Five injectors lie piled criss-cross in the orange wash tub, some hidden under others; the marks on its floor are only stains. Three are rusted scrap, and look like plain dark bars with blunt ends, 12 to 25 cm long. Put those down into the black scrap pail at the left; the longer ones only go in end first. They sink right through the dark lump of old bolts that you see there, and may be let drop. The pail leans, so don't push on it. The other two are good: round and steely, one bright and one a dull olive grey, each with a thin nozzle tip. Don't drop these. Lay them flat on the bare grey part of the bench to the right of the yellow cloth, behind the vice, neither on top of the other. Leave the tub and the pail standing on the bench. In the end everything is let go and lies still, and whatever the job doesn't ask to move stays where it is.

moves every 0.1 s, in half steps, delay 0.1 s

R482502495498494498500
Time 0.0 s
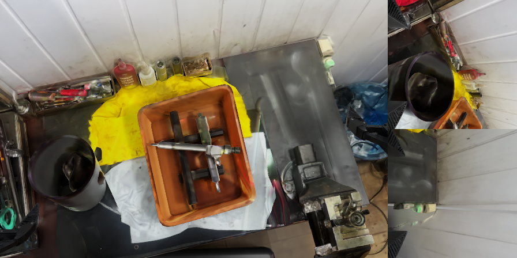C575 R600721333477559577596502527103e601712212 L408722278529560574592502462104e444703168

R465504491498486496500
R429510480494472494500
R406516473493462491500
R382520467493452487500
R368524464491448485500
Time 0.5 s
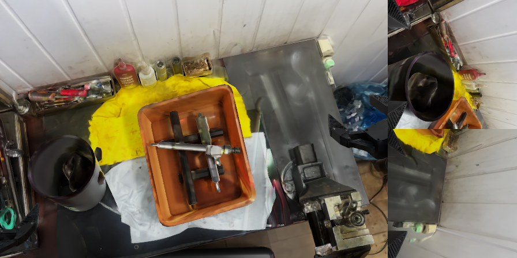C575 R585724329464564568588499547103e607710212 L408722278529560574592502462104e444703168

R363524459489446485500
R363518461491444485500
R362518463491444485460
R364520463491444485460
R364520465491444485460
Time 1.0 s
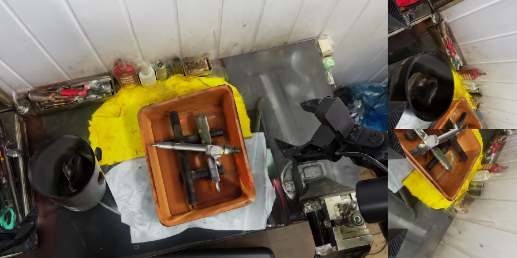C575 R550730319446574540556496583090e616703224 L408722278529560574592502462104e444703168

R366518465493446485463
R378514470493450485478
R390512475495454488487
R415508483497464490495
R433508485497472492500
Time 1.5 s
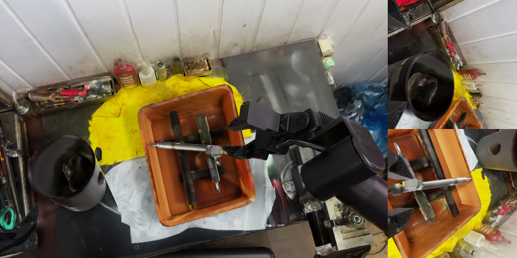C575 R520735309444582509516499599044e612697248 L408722278529560574592502462104e444703168

R454504492498482494500
R468502495500488496500
R484500499500494498500
R494500500
hold
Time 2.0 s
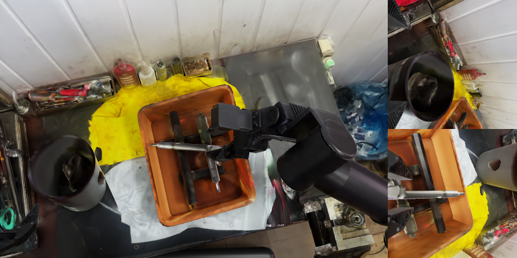C575 R511736307447585501503500600043e606694256 L408722278529560574592502462104e444703168

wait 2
R492514501
R484528503
R476546500
R470554500
R472548496
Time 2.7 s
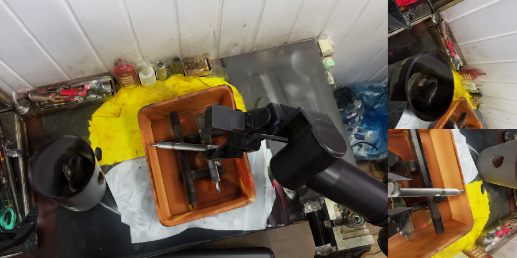C575 R507742309447585502503500600043e603696255 L408722278529560574592502462104e444703168

R478538496
R484528499
R486526497
R488520497
R492516497
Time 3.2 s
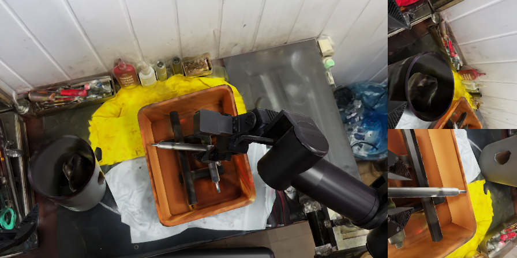C575 R503749308447585502503500600043e599699254 L408722278529560574592502462104e444703168

R496508500500500500460
R498504498500500500460
R500502498500500500467
R500502500500500500479
R500502500500500500479
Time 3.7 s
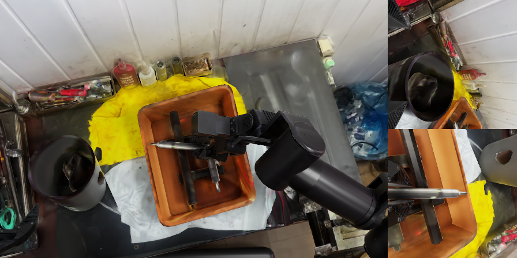C575 R502751308447585501503500600021e598699254 L408722278529560574592502462104e444703168

R500502498500500500479
R500492498
R500484500
R511466507500506500490
R523448520502510500490
R549446542502522498490
R576454560500532496490
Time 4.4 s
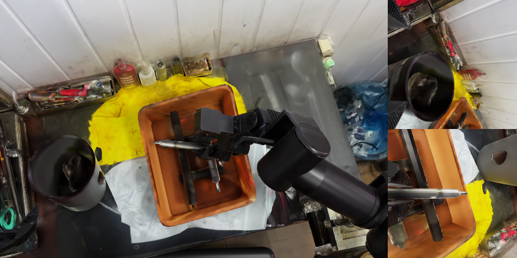C575 R505746309448585502508502600021e599698255 L408722278529560574592502462104e444703168

R598470574500542496490
R608480579500548496490
R618492582498552496490
R620496582496552496490
R624498582496554494490
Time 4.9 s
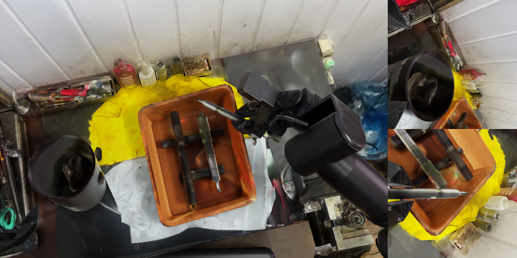C575 R532742327457588520546503589021e604697254 L408722278529560574592502462104e444703168

R622496582498554494490
R614500579498550496490
R612506577498548496490
R594532560496540498490
R580546552496532500490
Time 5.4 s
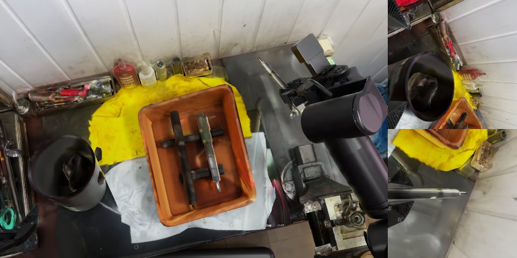C575 R563745346475591533580500560021e599698255 L408722278529560574592502462104e444703168

R565554543498524500490
R549552536498518500490
R527550520498510502490
R517544513
R507528509
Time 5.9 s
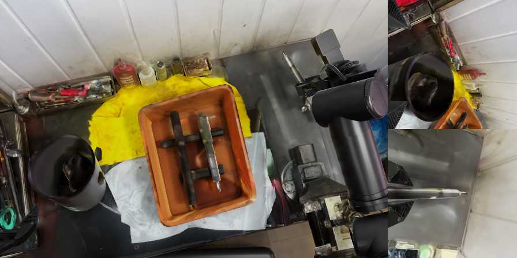C575 R576759355482592534589500546021e592700256 L408722278529560574592502462104e444703168

R504516504
R500502506
R502496506
R502494506
R500494506
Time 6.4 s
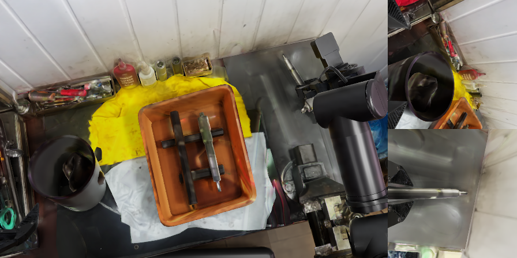C575 R577763355482592534589501546021e591701255 L408722278529560574592502462104e444703168

R500492506
R500492506
R500492506
R500494504
R500496504
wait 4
R500512500
R500524500
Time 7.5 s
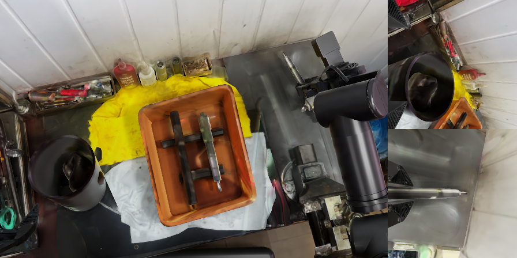C575 R577762356481592535589501546021e591701255 L408722278529560574592502462104e444703168

R500536496
R499542492
R500532494
R498522494
R500510496500500500526
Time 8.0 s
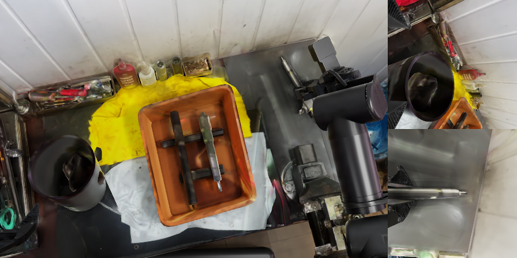C575 R577769356481592535589501546021e589702254 L408722278529560574592502462104e444703168

R500510494500500500526e514498497
R500508494500500500522e514498497
R507508492498500496509
R501508492
R499510492
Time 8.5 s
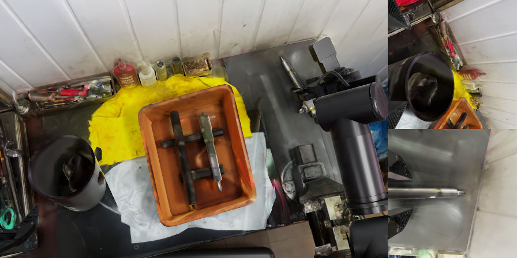C575 R577769357481591537589500546045e591702254 L408722278529560574592502462104e444703168

R499508492
R498506494
R500504496
hold
hold
